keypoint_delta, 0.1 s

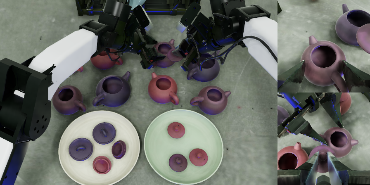R 107 610 502, -54 78 32, 50 -1 87, 12. L 60 669 553, 74 61 28, 36 0 -93, 54. Camera 724, 1 85 52, 100 -1 0

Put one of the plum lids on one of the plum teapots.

R504510517507501507495502486 L500500500502500496498500504
